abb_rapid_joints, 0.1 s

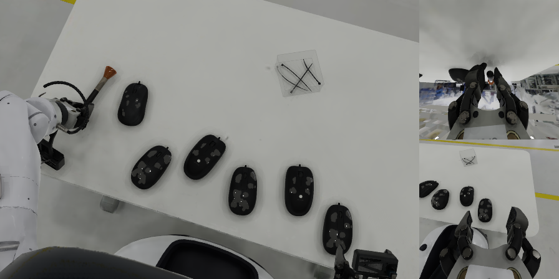R joints -126 -40 70 -112 -50 22 -8, 333 -269 131, 88 16 -44, 18 -98 0, 80. L joints 77 -84 -115 -64 -81 40 44, 467 394 23, 48 -12 -87, 23 97 -1, 14. Camera 137 -27 1121, 31 10 -95, 31 -95 0
T_ROB_R: MoveAbsJ [-126.0,-40.1,69.6,-111.8,-49.8,21.8,-7.8], vmax, fine, tool0;
T_ROB_R: g_MoveTo 80.1;
T_ROB_L: MoveAbsJ [77.4,-84.3,-115.1,-64.3,-81.0,39.7,44.3], vmax, fine, tool0;
T_ROB_L: g_MoveTo 13.9;

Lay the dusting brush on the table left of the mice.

T_ROB_R: g_MoveTo 80.4;
T_ROB_L: MoveAbsJ [77.9,-83.3,-113.7,-63.7,-81.6,39.1,44.1], vmax, fine, tool0;
T_ROB_L: g_MoveTo 0.0;
